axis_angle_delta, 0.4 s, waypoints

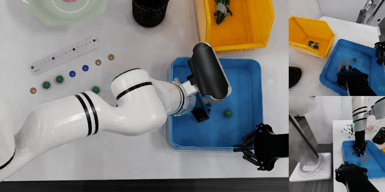R 218 -216 51, 2 67 -74, 100 -3 1, 3. L 325 -154 18, 17 -46 -87, -94 -35 0, 15. Camera 149 2 850, 22 -3 -98, -1 -100 3

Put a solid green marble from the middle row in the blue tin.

right position: 0.0 0.0 0.0; rotation: -0.08 0.34 0.94 0.8; gripper: 0.0
left position: 0.1 1.6 4.5; gripper: 2.7
